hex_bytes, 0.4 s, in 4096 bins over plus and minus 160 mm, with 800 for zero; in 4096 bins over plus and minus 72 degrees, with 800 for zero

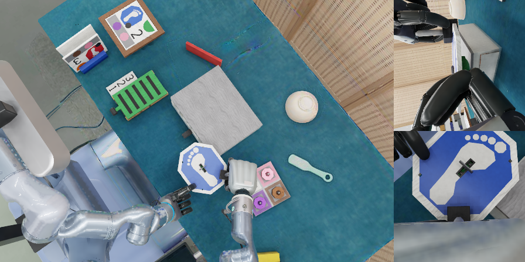R 97 1082 43, -51 86 6, 17 4 98, 27, tips -21 90 118, -41 111 144, -39 76 93, -50 75 74, -64 75 60. L -6 1080 15, 60 22 77, -23 97 -10, 6, tips 8 98 112, 33 102 143, 30 71 85, 43 79 70, 57 75 56. Camera 1217, 0 99 17, 100 0 0

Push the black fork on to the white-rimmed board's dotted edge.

7F47FB7F78098087F5EA38008008008008008008008008008008008008008008007F08087F87FA7F9805FFF800800800800800800800800800800800800800800800
